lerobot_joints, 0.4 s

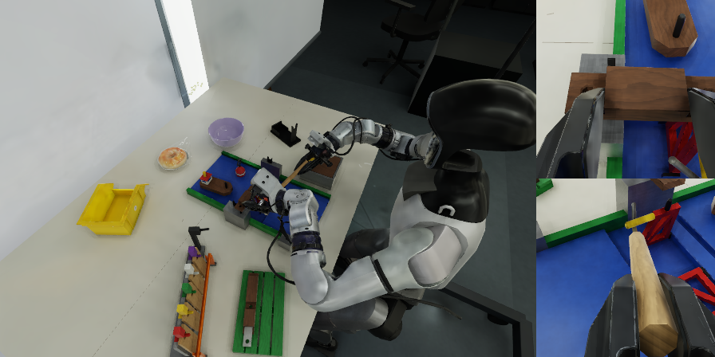R joints -28 -44 9 -20 34 40 42, 311 -63 120, 44 82 -38, 88 -47 1, 12. L joints -55 41 -47 -13 -90 23 67, 393 80 104, 88 -2 -48, -2 -100 1, 40. Camera 143 435 701, 31 -56 -77, -88 -48 0
{"right_j1.pos": -27.6, "right_j2.pos": -44.0, "right_j3.pos": 8.7, "right_j4.pos": -20.1, "right_j5.pos": 33.6, "right_j6.pos": 39.6, "right_j7.pos": 41.7, "right_grip.pos": 14, "left_j1.pos": -54.9, "left_j2.pos": 41.4, "left_j3.pos": -47.3, "left_j4.pos": -12.5, "left_j5.pos": -89.6, "left_j6.pos": 23.2, "left_j7.pos": 66.9, "left_grip.pos": 49}

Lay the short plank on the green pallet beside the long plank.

{"right_j1.pos": -28.0, "right_j2.pos": -45.2, "right_j3.pos": 7.9, "right_j4.pos": -20.6, "right_j5.pos": 34.3, "right_j6.pos": 41.3, "right_j7.pos": 42.3, "right_grip.pos": 0, "left_j1.pos": -47.0, "left_j2.pos": 52.4, "left_j3.pos": -43.3, "left_j4.pos": -24.6, "left_j5.pos": -92.0, "left_j6.pos": 22.0, "left_j7.pos": 66.5, "left_grip.pos": 0}
